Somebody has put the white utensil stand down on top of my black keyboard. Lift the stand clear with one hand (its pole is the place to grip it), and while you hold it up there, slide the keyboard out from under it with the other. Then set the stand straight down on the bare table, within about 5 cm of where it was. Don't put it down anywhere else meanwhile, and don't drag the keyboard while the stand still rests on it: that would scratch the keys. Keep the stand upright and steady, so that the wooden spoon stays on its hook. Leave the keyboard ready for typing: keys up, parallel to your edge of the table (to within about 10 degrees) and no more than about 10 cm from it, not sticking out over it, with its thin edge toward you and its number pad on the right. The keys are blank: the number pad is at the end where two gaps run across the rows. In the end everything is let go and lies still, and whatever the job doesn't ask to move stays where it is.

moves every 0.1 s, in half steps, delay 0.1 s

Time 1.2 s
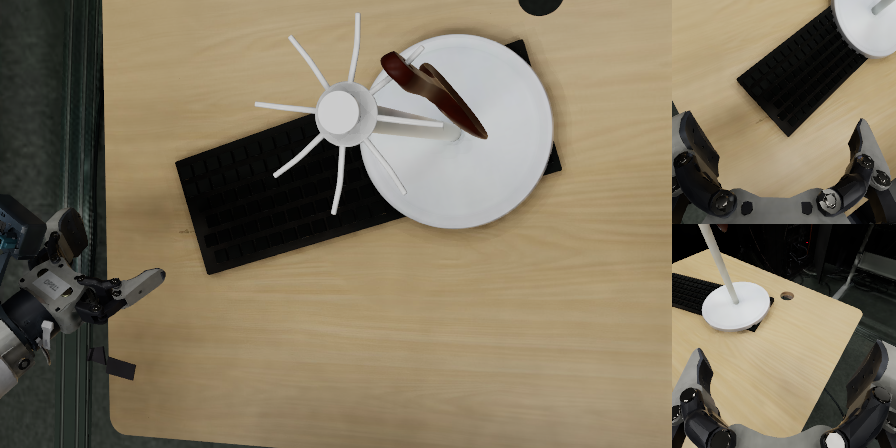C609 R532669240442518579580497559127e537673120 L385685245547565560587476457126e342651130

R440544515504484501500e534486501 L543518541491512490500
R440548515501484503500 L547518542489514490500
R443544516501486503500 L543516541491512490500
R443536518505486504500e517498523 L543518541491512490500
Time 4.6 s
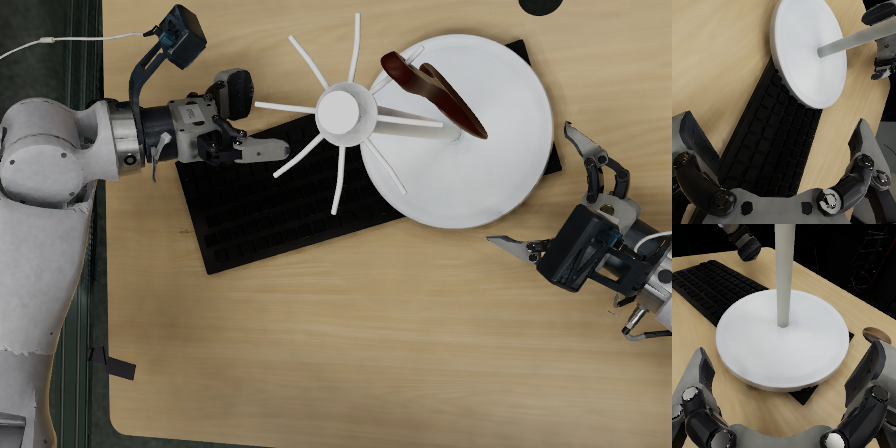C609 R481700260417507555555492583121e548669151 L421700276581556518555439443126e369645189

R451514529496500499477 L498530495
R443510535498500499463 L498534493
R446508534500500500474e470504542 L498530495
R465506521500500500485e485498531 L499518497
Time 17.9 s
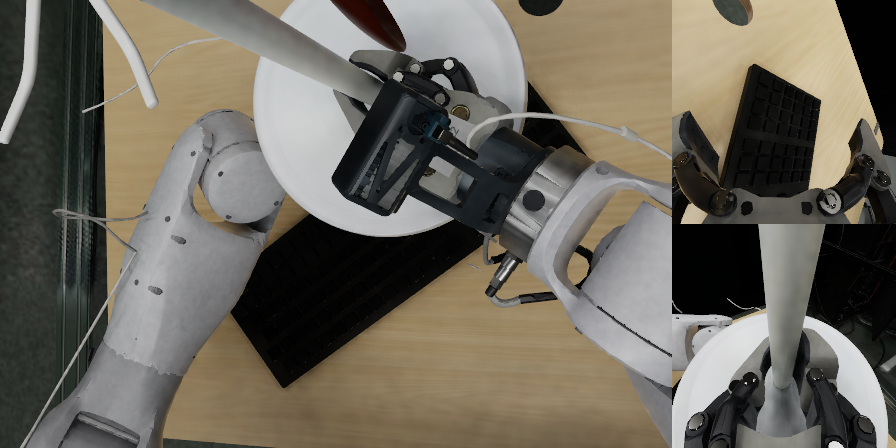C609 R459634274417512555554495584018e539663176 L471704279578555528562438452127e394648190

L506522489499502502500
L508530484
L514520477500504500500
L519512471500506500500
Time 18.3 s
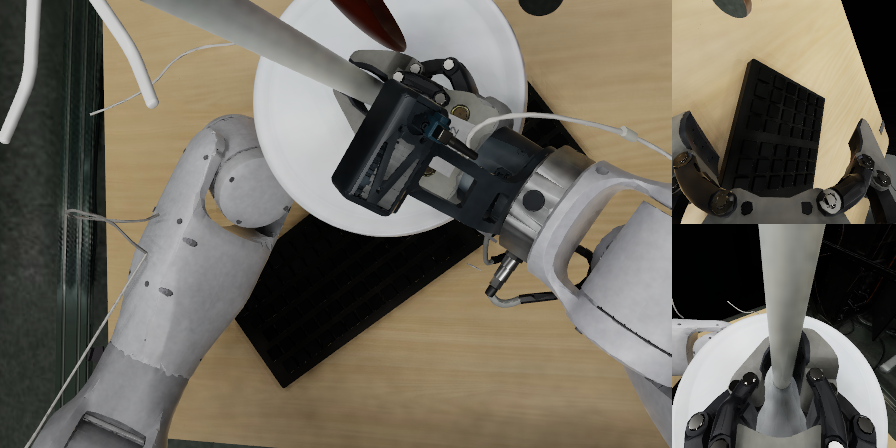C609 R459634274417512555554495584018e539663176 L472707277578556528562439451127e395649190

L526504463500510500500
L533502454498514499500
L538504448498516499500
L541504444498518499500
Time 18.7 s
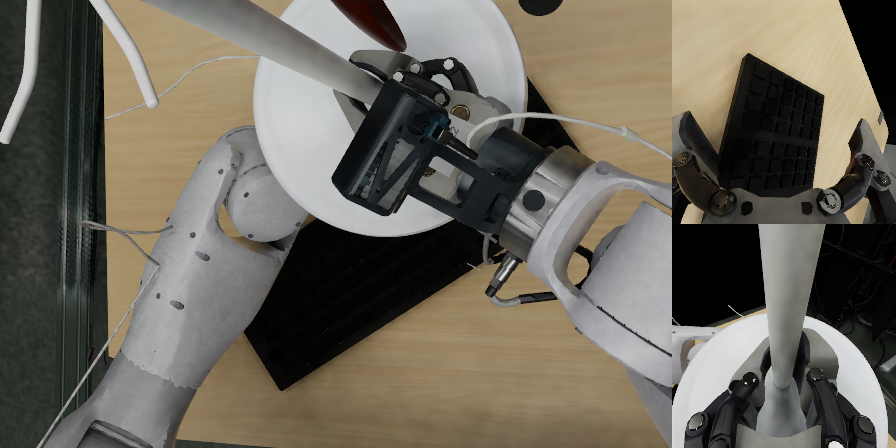C609 R459634274417512555554495584018e539663176 L477707271580556523558439446127e395651188

L542506436497520501500
L540504436497520501500
L540504436498520499500
L538504435498520499500
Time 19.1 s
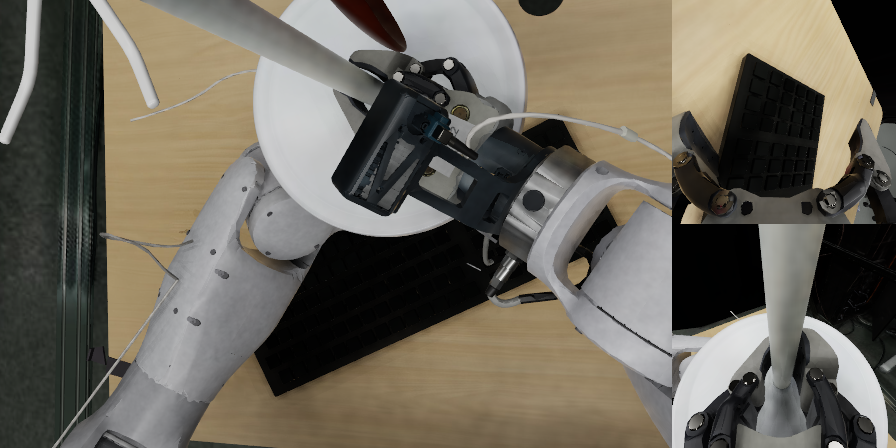C609 R459634274417512555554495584018e539663176 L484707260582556512551439439127e397653186

L534506429498520499500
L532506428498522499500
L529506430498520499500
L527504431500520500500
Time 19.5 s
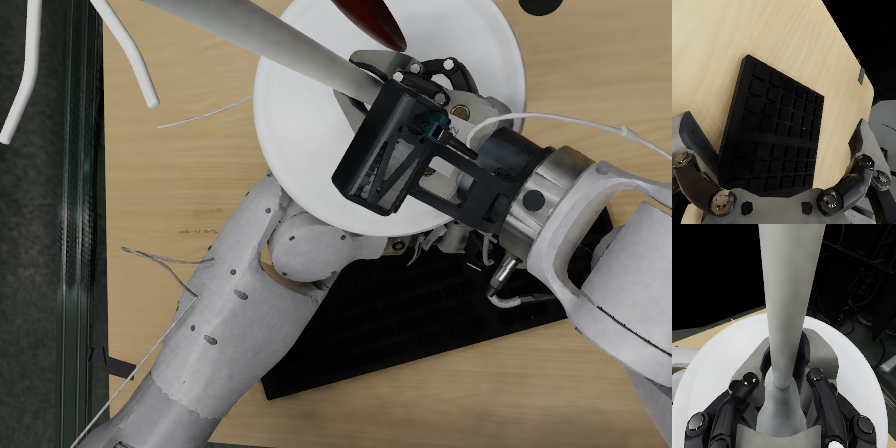C609 R459634274417512555554495584018e539663176 L490708248583556501542439433127e397655183

L524504426497520501500
L523504430497520501500
L520504431498520499500
L517504434498518499500
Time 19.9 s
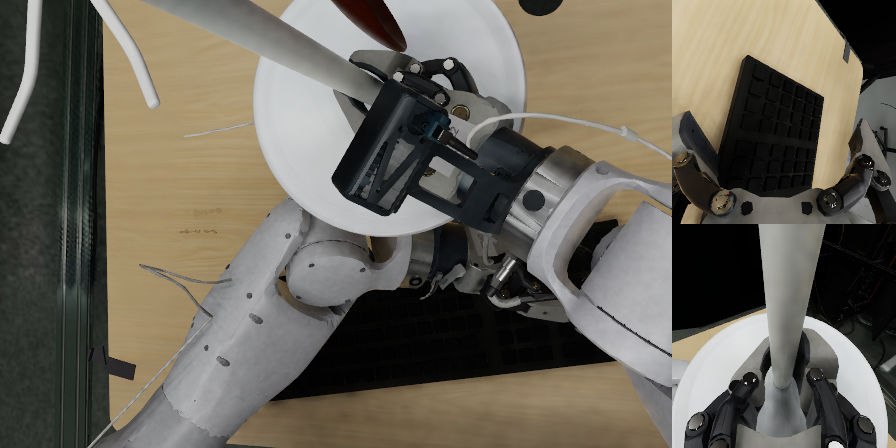C609 R459634274417512555554495584018e539663176 L495707236582556490532439427127e398657180

L509506450497512501500
L506504460500510500500
L504504463500510500500
L504504463497508501500
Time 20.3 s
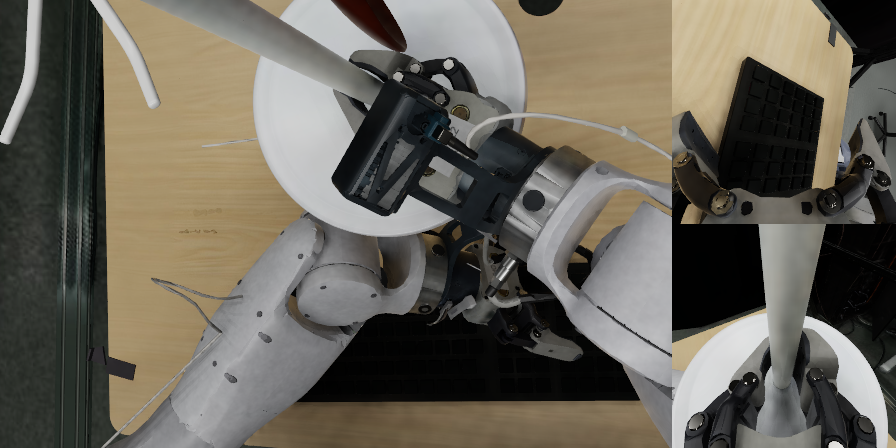C609 R459634274417512555554495584018e539663176 L497707227581556483526439425127e398658178

L502504469497508501500
L503506473497506501500
L501506479
L500506481498504499500
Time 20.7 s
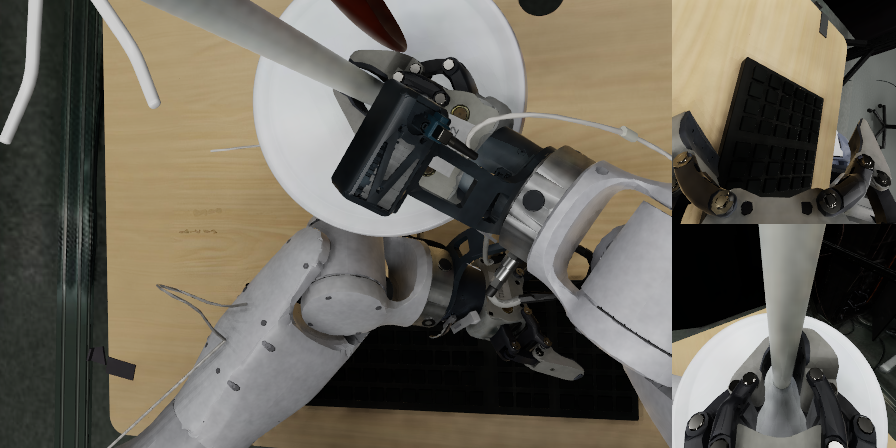C609 R459634274417512555554495584018e539663176 L498707223580556479523439424127e397659177

L500506481
L500506481497504501500
L501506479
L501506479499504502500
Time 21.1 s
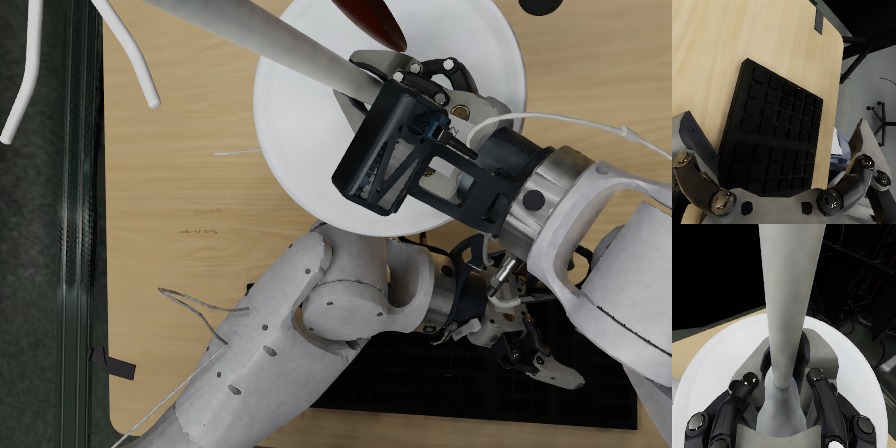C609 R459634274417512555554495584018e539663176 L498707221580556478521439424127e397659176

L499506485
L500506489
L499506491
L498506493
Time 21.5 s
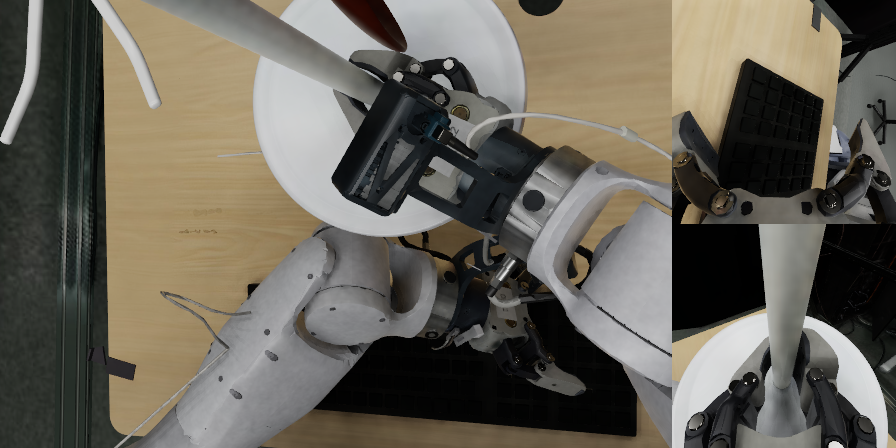C609 R459634274417512555554495584018e539663176 L498707220579556477521440423127e397660176

L498506493
L498506493
L498506493
L498506493
L498506493
L499504496
L500500500
hold
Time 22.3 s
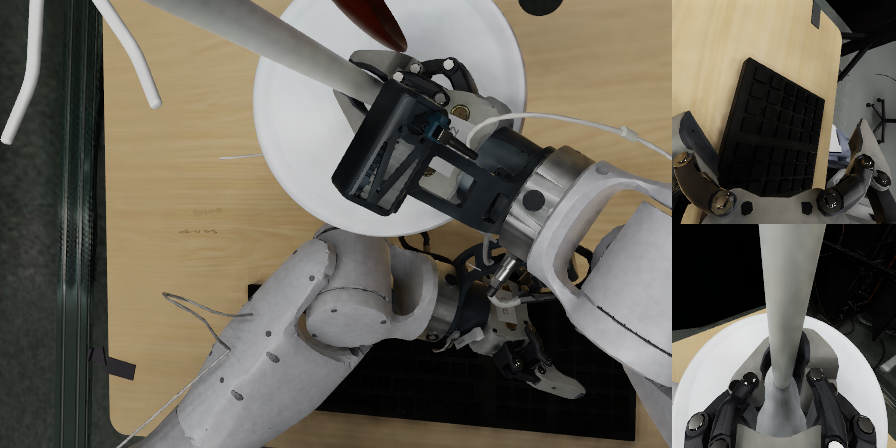C609 R459634274417512555554495584018e539663176 L498708219579556476520439423127e397660176

L498496506
L497492509
L482480515
L471466517
L453462513508492501500
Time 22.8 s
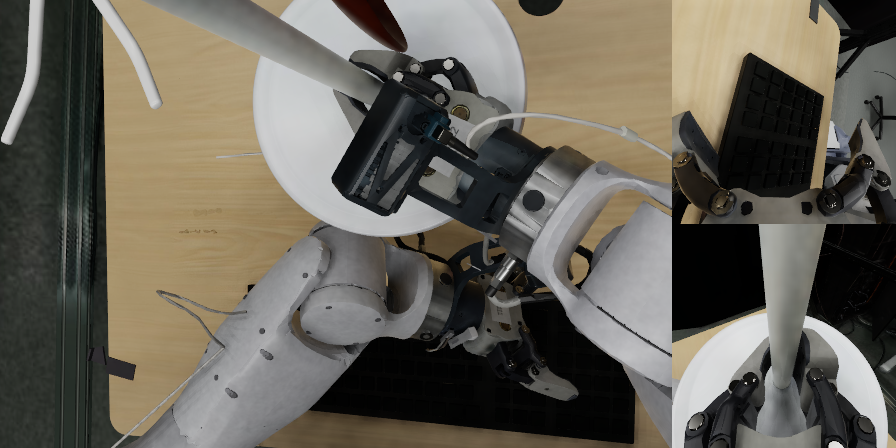C609 R459634274417512555554495584018e539663176 L496707218578557475520438424127e395660175

L440464502515488501500
L444472497513492500500
R500504500 L444476497515490499500
R500508500 L437478497519486500500
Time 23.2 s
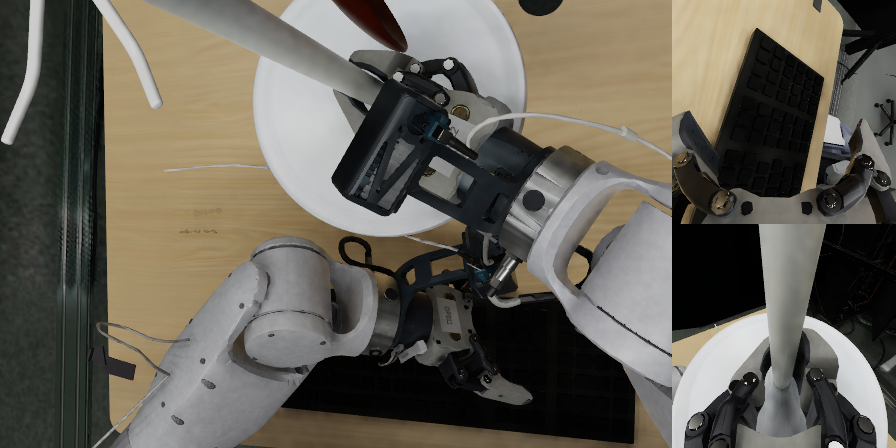C609 R459634274417512555554495584018e539663176 L485702218578560484526445421127e384663169

R500512500 L431480492518486502500
R500510500 L460482499511490500500
R500518500 L459482502513490500500
R500528500 L442480501518488502500
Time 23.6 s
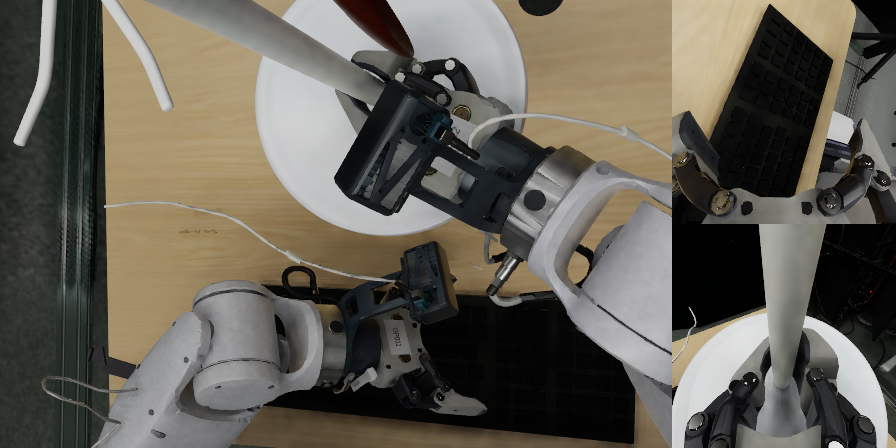C609 R459635274417511555554495584018e539663175 L473700216578563495533453418127e372665160

R500538500 L429480498518486502500
R500548500496500499490 L430476501518484502500
R499556497 L428474506520484503500
R499562497 L429472509521484501500
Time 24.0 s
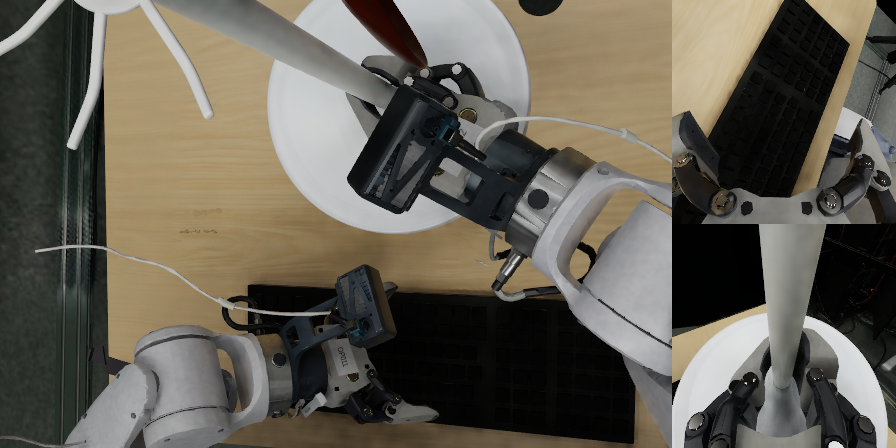C609 R459642275417512555555495584018e539665173 L460698215576565510542464417127e361663150

R499566497 L428472511520484503500
R498568499499500497490 L428470511520486503500
R498570499 L430468513520486503500
R497542497 L456480512512490502500
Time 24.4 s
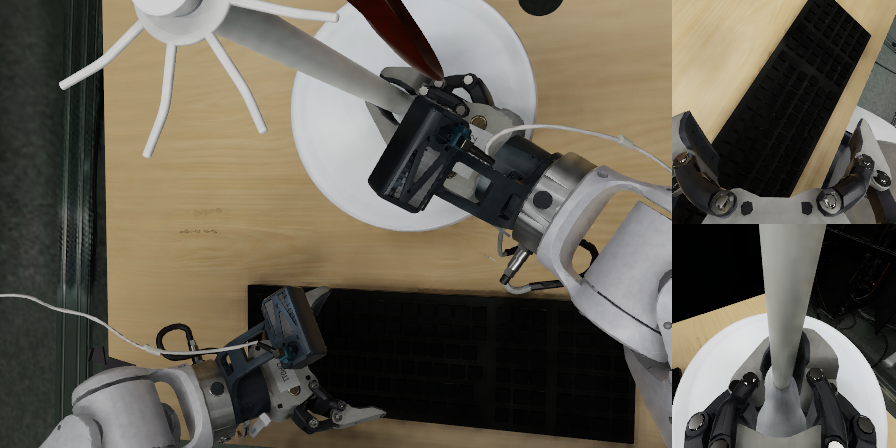C609 R459654275417513555555494584018e539667169 L445694216572564526551476417127e350658140

R499544497e488512487 L456478510512490502500
R499552497498500499490e486514486 L440472515518486502500
R501570498 L427470514522484504500e467464444
R500542500 L456480510512490502500e483480464
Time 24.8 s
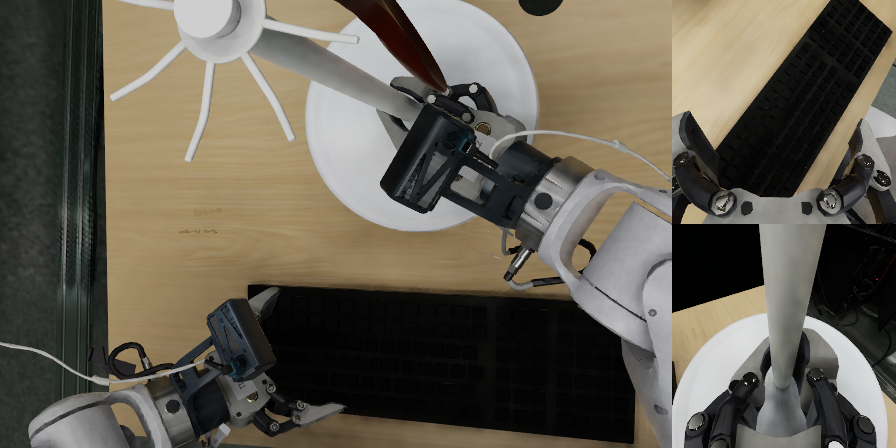C609 R459662274417514555554495584018e537669167 L436691217569563536557484419127e344654133

R497544497 L457480508512492502500
R496558499 L440472513518488502500
R497570497497500497490 L435474511518486504500
R497572497 L452480509514490503500
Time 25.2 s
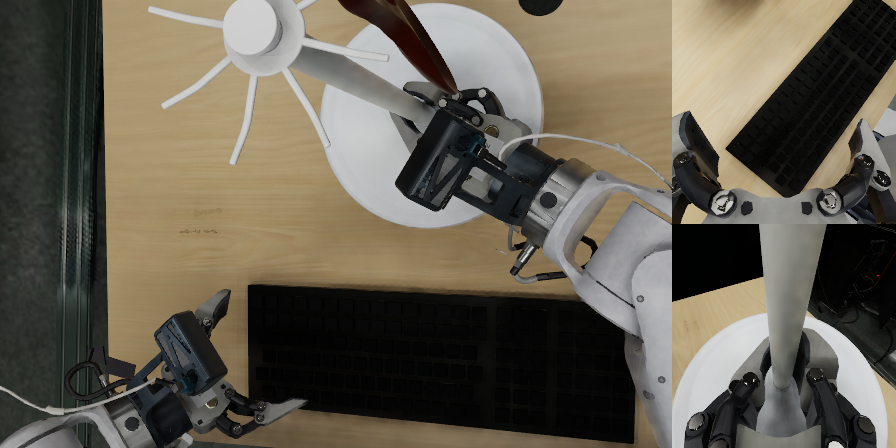C609 R459674275418514555555494583018e536671165 L424688218564560548564494423127e339647124

R497570497 L465482509510494501500
R497568497496500499490 L473484510508494501500
R498570495 L486486510506496500500
R497566497e500496506 L495488507
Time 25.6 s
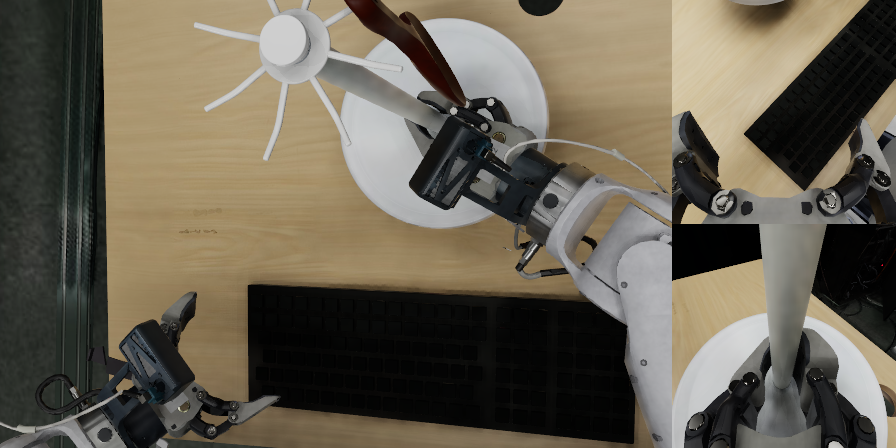C609 R459687275418516555555494583018e534671164 L417686218560559554567499426127e336642119

R497560497e503496510 L497488508
R501550498497498497490 L499490508
R503538503 L499490508
R501534503 L499488508
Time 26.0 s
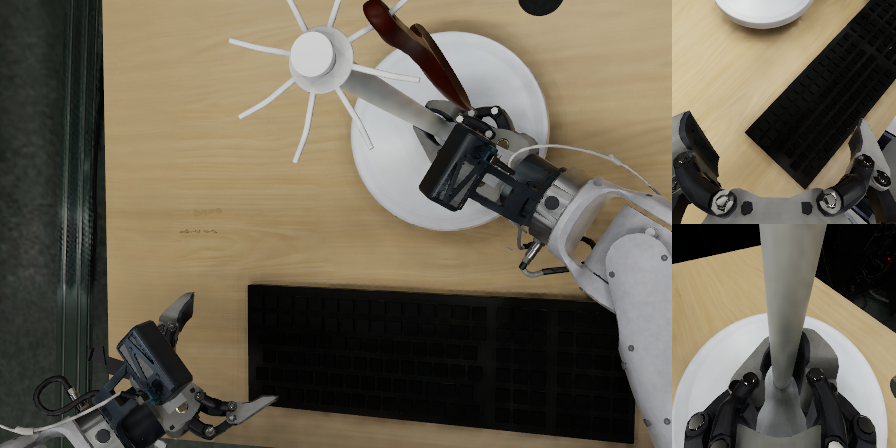C609 R459698274418517554554495584018e534671166 L417686218560558554568499426127e336642119

R496524499 L500492506
R496518499 L501494504
R497514501 L501496503
R499514502
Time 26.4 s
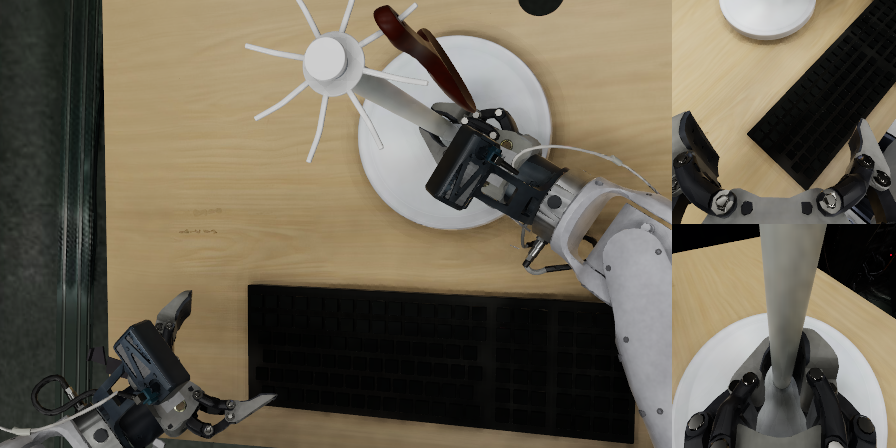C609 R459704274418517554554496584018e533671167 L417685219560558555568500426127e336642119

R498512499
R498508499
R497506501
R497508501
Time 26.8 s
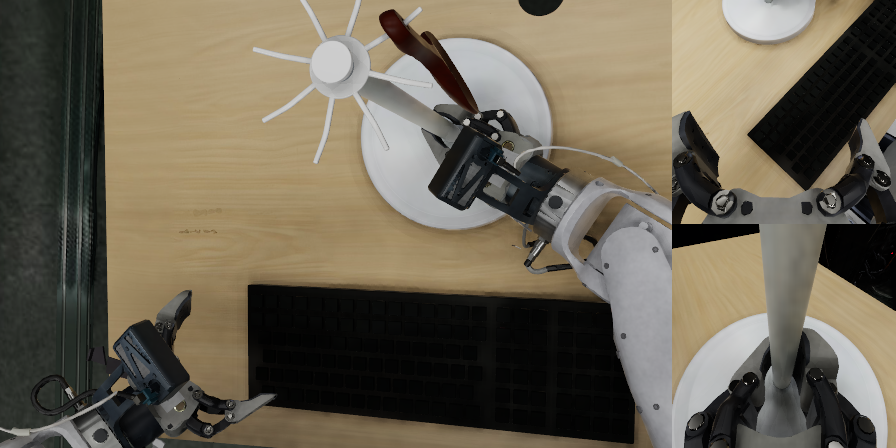C609 R459706274418517554554496584018e532671167 L417685219560558555568500426127e336642119

R498510499
R499510497e509496505
R499512497e509494503
R501512496
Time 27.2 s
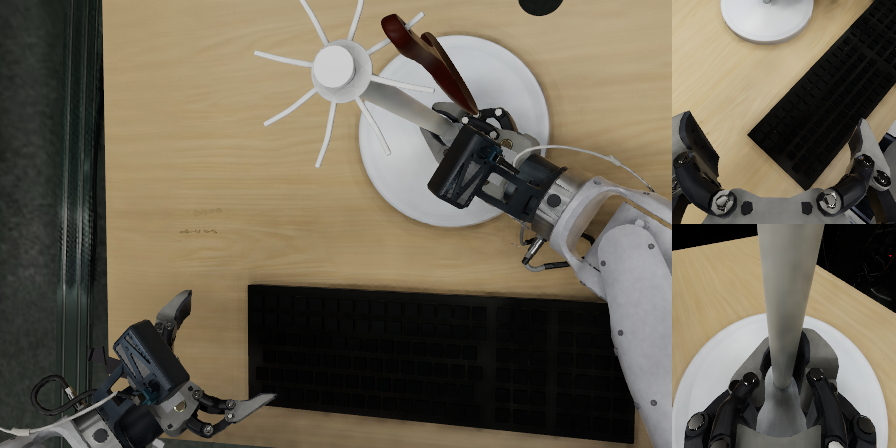C609 R458706275418515554554495584018e532670168 L417685219560557555568500426127e336642119

R503510497
R503510497
R503510497
R503510497
R503508497
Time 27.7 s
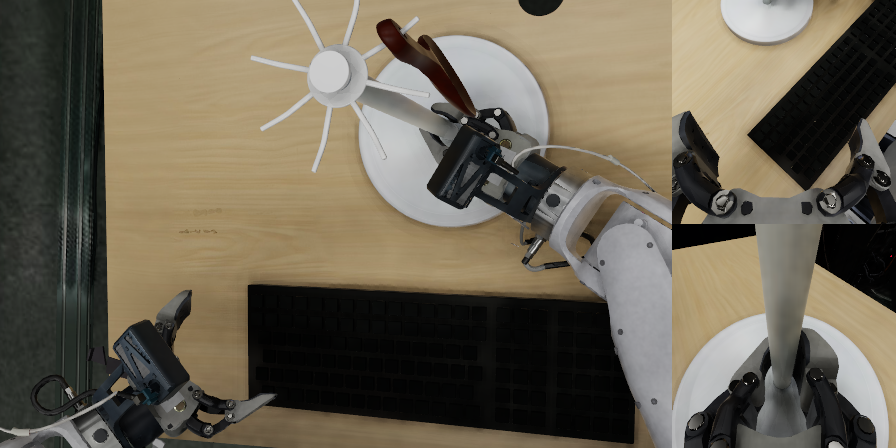C609 R458706275417516554554495584018e533670169 L417685219560557555568500426127e336642119

R503508499
R503506499
R503506499
R503506499
R503504499
R503504499
R503504499
R500504500
R500504500
R502504501
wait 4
R500504500499502497532
R500504500499502497532
R499498497500500500526
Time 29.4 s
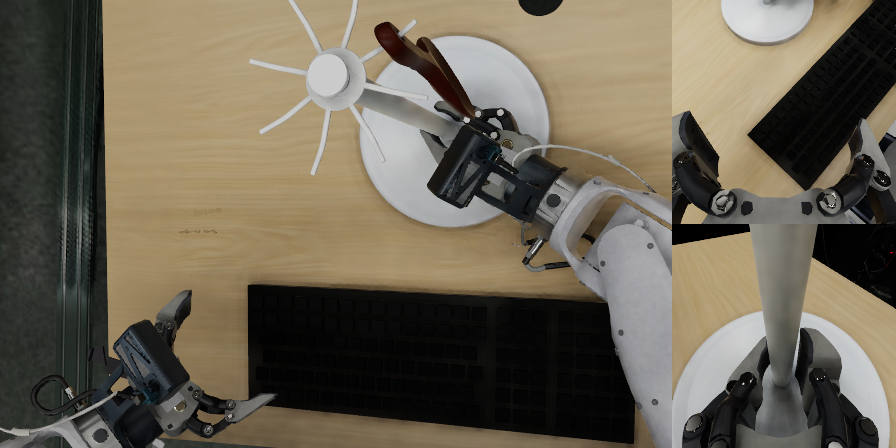C609 R459708275418518555555495584033e533670169 L417685219560557555568500426127e336642119

R497490501501500503507
R497492501
R497494501
R497496501
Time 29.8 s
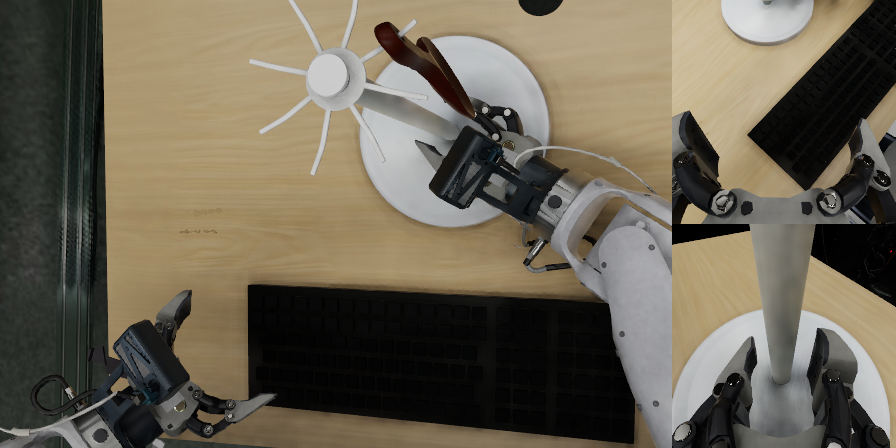C609 R459707275418517555555496583049e533670168 L417685219560557555568500426127e336642119

R506496494
R517496487
R537496475500500500510
R551494465500500500510
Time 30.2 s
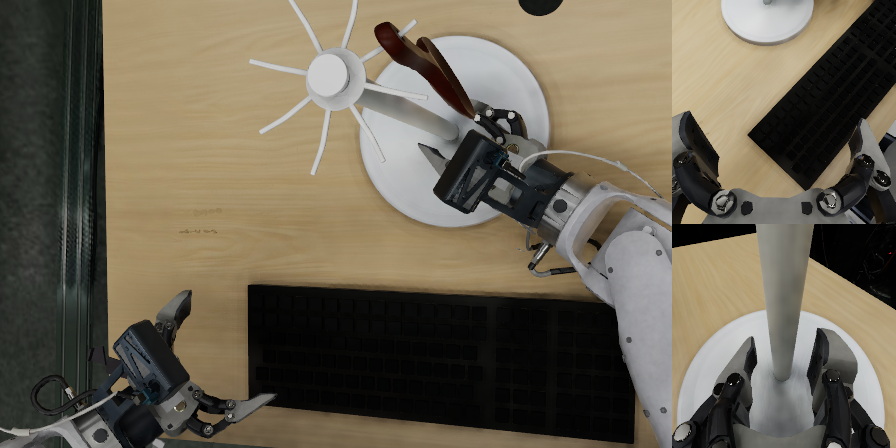C609 R460706274418516555555496584049e534670167 L417685219560557555568500426127e336642119

R559492459501500498514
R561490458501500498510
R537494473498498499506
R537492475498500499510
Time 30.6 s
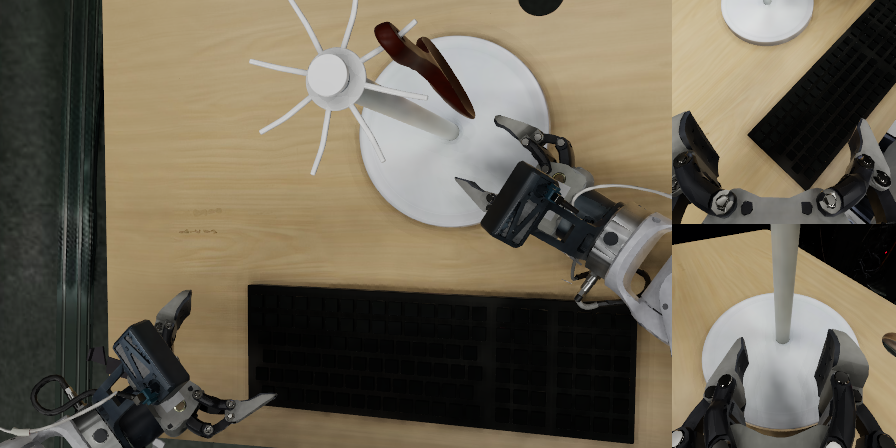C609 R472704266418517555555495584066e545669158 L417685219560557555568500426127e336642119

R548484466500500500509
R541494474501500498505
R537486475500500500512
R540474470500500500511e548470472
